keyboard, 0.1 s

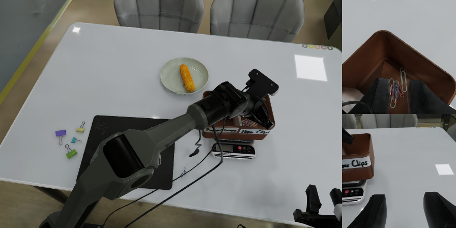R 352 556 128, 16 32 93, 99 -3 -16, 36. L 248 580 379, 56 74 38, 56 1 -83, 16. Camera 733, 0 85 53, 100 0 0

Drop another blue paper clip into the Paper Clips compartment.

R> x1
